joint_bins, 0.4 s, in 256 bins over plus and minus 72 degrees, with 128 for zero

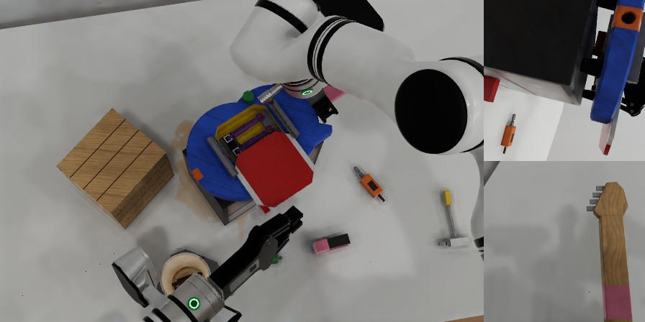R joints 99 94 -14 43 126 -63 -69, 432 -168 147, 10 -25 -96, -93 -36 0, 23. L joints 1 -109 149 84 2 20 -118, 267 -89 173, 50 -85 -15, 27 -1 96, 16. Camera 109 15 1037, 28 -6 -96, -22 -97 0

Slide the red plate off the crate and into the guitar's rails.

128 128 128 128 128 128 128 0 99 134 119 176 90 40 88 64
